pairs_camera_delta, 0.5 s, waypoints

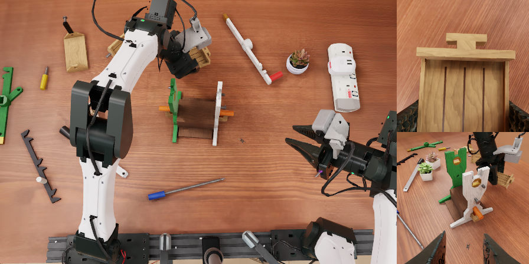R 194 8 669, -77 -34 54, 52 -82 24, 29. L -24 -198 926, 45 8 89, 44 85 -30, 61. Camera 880, -1 -30 -95

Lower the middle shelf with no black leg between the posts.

R: position x=+0 y=+0 z=+0 | L: position x=+0 y=-6 z=-16 rotation rx=+1.6 ry=+0.5 rz=-0.2 grip=-41
